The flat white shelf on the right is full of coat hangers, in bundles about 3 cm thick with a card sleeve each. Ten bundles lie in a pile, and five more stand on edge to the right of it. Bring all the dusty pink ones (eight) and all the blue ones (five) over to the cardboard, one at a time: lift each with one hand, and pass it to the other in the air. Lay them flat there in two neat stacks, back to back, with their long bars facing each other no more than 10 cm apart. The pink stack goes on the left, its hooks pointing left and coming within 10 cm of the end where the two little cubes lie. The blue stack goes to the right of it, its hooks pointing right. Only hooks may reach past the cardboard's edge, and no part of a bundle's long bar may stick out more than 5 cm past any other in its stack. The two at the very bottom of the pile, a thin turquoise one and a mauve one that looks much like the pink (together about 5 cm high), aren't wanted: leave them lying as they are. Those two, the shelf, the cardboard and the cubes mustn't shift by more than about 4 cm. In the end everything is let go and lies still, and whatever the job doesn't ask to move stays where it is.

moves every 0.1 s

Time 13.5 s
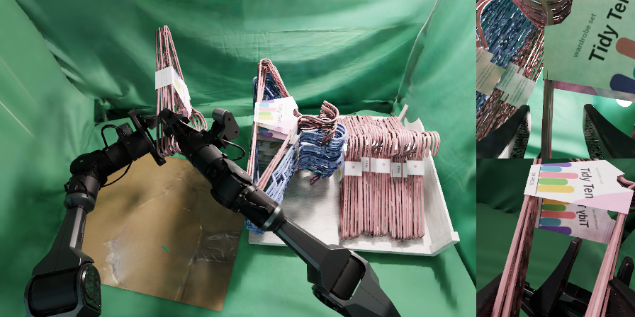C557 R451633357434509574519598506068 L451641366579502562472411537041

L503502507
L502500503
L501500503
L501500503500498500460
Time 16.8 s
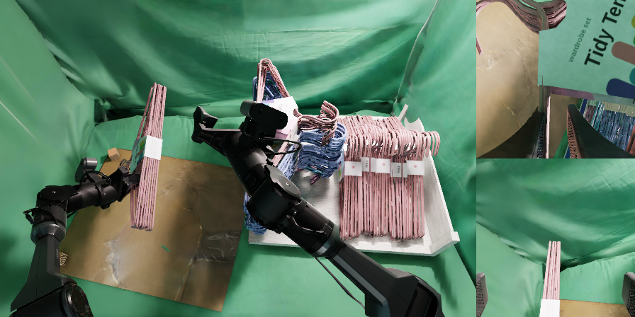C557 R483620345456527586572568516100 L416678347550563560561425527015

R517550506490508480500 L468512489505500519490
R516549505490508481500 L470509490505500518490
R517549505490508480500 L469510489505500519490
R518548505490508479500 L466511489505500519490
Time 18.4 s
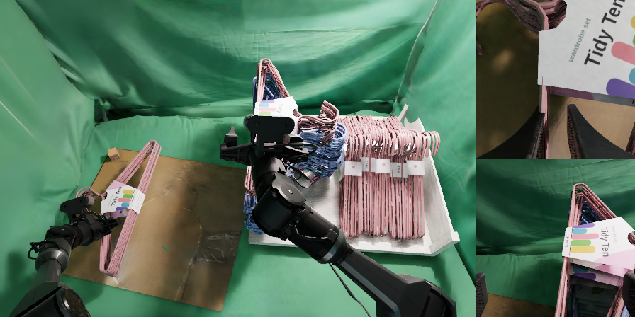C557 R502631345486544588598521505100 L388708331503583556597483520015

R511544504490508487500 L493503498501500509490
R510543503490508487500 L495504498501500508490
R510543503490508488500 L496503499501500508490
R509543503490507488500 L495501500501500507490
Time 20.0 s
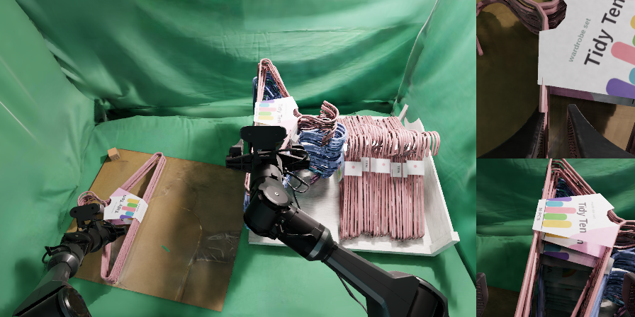C557 R506642345501552585600504497100 L387714328493584554599498517015

R502505500 L497496502
L498497502
L499498502
L499498501
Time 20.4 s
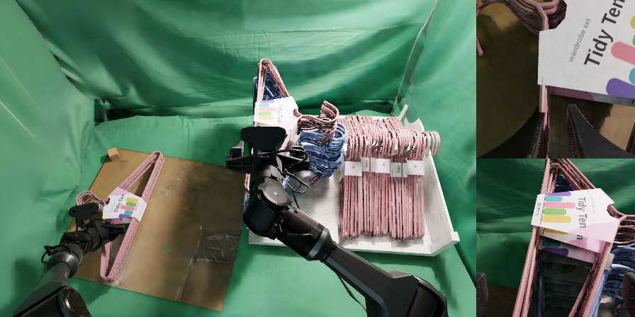C557 R506643345501554584600504496100 L387714328492584554598498518015

hold
hold
hold
hold
R501510502500502500500 L502508500501501499490
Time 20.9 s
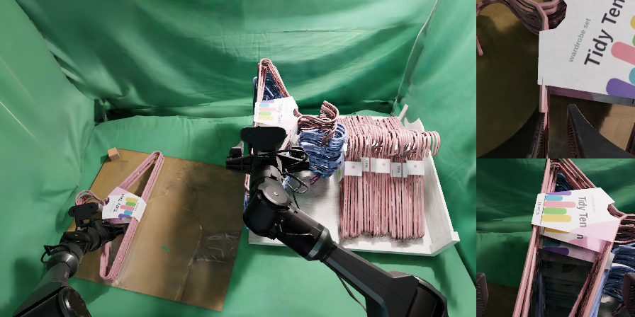C557 R506644345501554584600504496100 L387713329492583555598498517015

R501521504500503500500 L503515499
R501528506500504500500 L503522498502501499490
R500527508500504500500 L503528495
R499519508 L503525494
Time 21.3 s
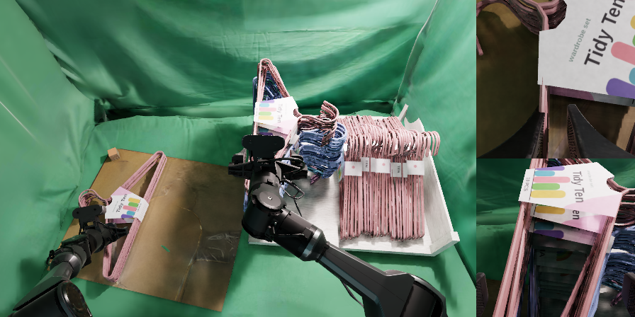C557 R508653346506556582600503491100 L387717330491581558599500516015

R499515507 L503520494499499497490
R498507505 L504513495499500497490
R498502504 L507510497500501496490
R498500503 L509508497500502496490
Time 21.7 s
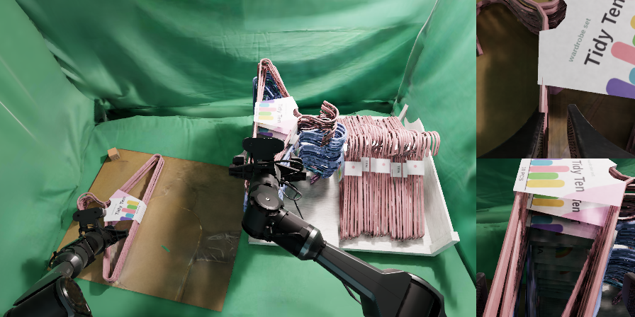C557 R508656346507556582599503490100 L385720329489581557598501518015

R498500503 L509508497499502496490
R498500502502499500460 L509508497499501495526
R498500502502499500460 L509508497499501495526
R499500502501499500460 L509507497499502496520
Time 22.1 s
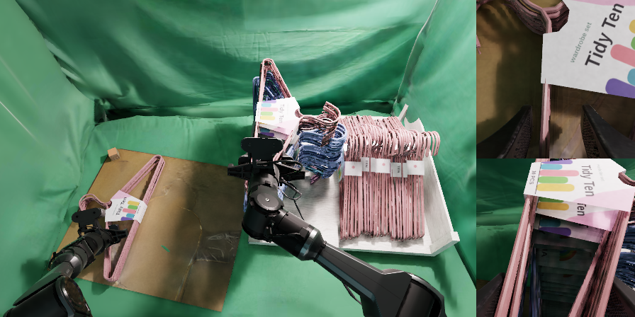C557 R507655347505555583600504492069 L385720329489581557598499520038

R501502501500500500460 L508507497499503498500
R502502501500501500460 L507507497499503498500
R502502501500501500460 L505506498499503499500
R502502501 L503505498
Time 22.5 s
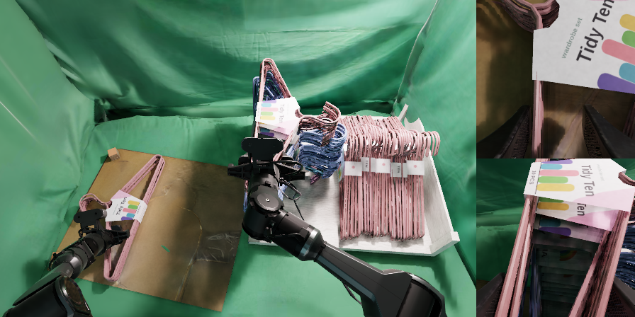C557 R507655347505555584600504492069 L387721329492581558599497516040

R501502501 L501504498
R501501501 L499502498
L499496495498499501500
L499490492
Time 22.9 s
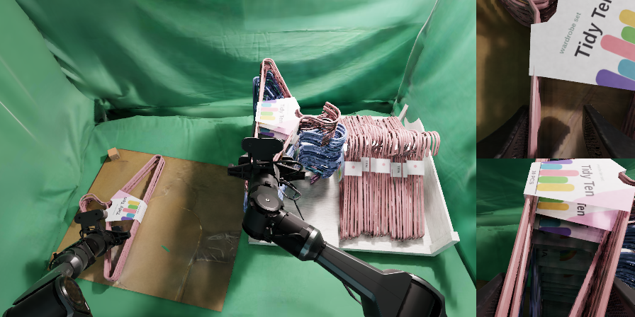C557 R507655347505555584600504492069 L387721328493582557598496517040

R502491501501500500490 L499478489
R503480500503500501490 L499467488
R503466500504500500490 L498465493502498496500
R503452500506501499490 L496465500504495490500
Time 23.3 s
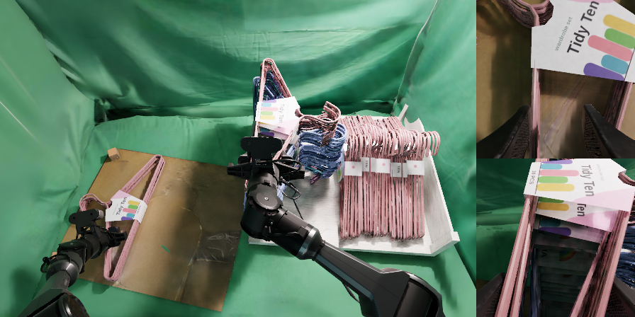C557 R507654347507556583599503490069 L388713325496582557598493517040

R505442498505499506490 L501465508506494484500
R507435495505497513490 L507464513506494480500
R503425493507493519490 L516464516506496478500
R499416491510490523490 L522465518505496478500
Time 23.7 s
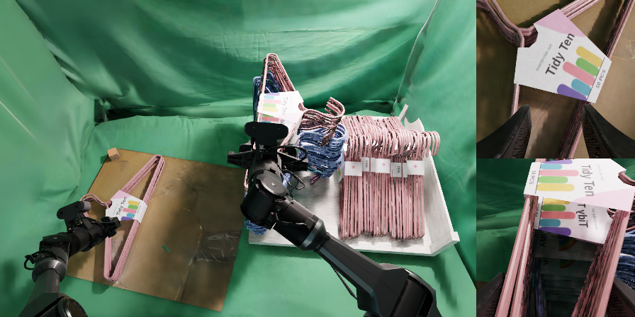C557 R507646348502559581599512489069 L392704328512579561593469522040

R499426491511491518490 L515475513504497486500
R493424490515490518490 L517474514503497485500
R486421491518488519490 L523470518504498483500
R475420491520486522490 L531464523504497478500
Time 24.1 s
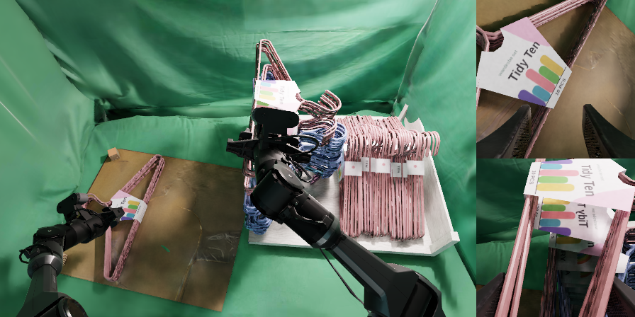C557 R504635347489555583596527494069 L399697332525574562584452524040

R479429491518488518490 L522474517503498484500
R475431491519488518490 L523474518503498483500
R471438491517487519490 L525473519503498483500
R464440490517486522490 L530467521502497480500
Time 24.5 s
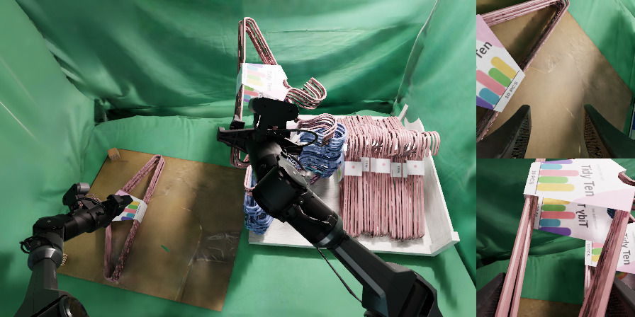C557 R497627349477545586591541503069 L407689337538567564572435525040

R468444489516486519490 L524472518502498484500
R468445487515486520490 L523471517502498483500
R469444487514486521490 L524470518502498482500
R474444487514488520490 L521472517502498485500
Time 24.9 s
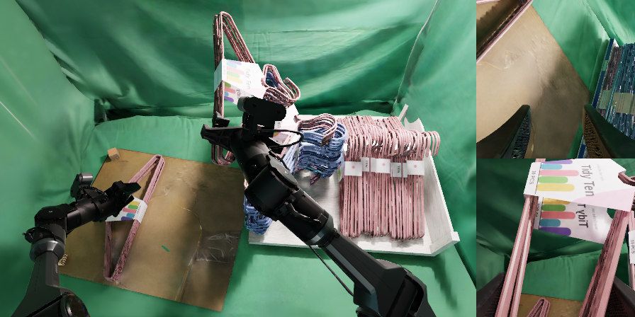C557 R487626350464539585583554511069 L415681342549558565557422526040

R474444486513488521490 L522470517502498484500
R474444486512487523490 L523467518502498482500
R478444486512488521490 L520470516502498484500
R479445487512488522490 L522468516501498483500
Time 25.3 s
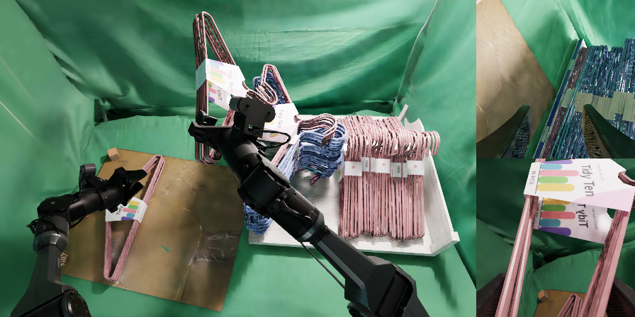C557 R478626350453533582573566515069 L422674347557548566541413527040

R480445488511488524490 L523465517501498482500
R484445488511490522490 L520469515501498485500
R485448490510490523490 L521467515502498483500
R484451492509490524490 L522465516502499482500
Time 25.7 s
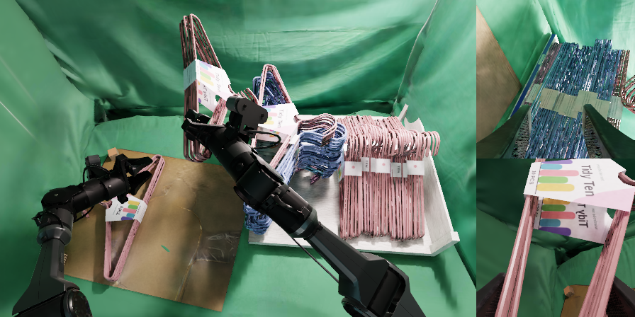C557 R471627352445528579561578515069 L429665351564537567524407529040

R487450492510491522490 L519468514502499484500
R487456495508491522490 L521466514501499483500
R486462497507491523490 L522464515501500482500
R488460496507492522490 L519467514501500485500
